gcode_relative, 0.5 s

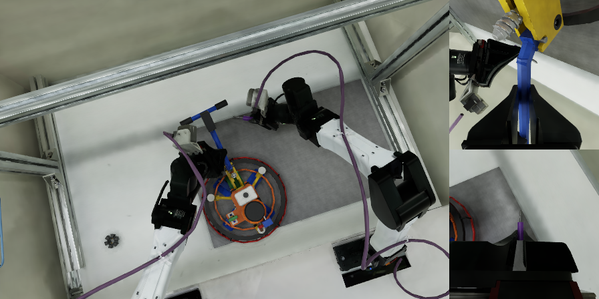R 468 -87 58, 38 74 -55, 90 -44 3, 13. L 381 39 146, 66 -58 -48, 25 77 -59, 14. Camera 233 70 956, 18 -5 -98, -28 -96 0

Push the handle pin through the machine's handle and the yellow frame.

T1 G91 G1 X-53.3 Y0.1 Z13.3 A-0.9 B-0.4 C19.9 S0.0
T2 G91 G1 X0.0 Y0.0 Z0.0 A0.0 B0.0 C0.0 S0.0
